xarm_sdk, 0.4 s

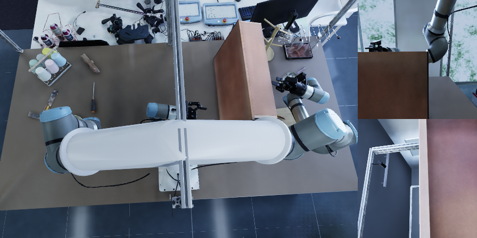R 423 -590 395, 32 93 19, 0 21 -98, 48. L 232 -175 394, -10 -96 -25, -99 10 0, 87. Camera -170 -5 1633, 31 -1 -95, -6 -100 0
right.set_servo_cartesian([423.0, -590.2, 395.4, -78.8, 3.9, -18.6])
right.set_gripper_position(465)
left.set_servo_cartesian([231.6, -175.1, 393.9, -179.7, -75.8, -96.2])
left.set_gripper_position(841)

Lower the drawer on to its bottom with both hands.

right.set_servo_cartesian([428.4, -577.0, 398.6, -78.9, 3.7, -18.7])
right.set_gripper_position(463)
left.set_servo_cartesian([231.3, -175.3, 394.0, -179.7, -75.8, -96.1])
left.set_gripper_position(451)
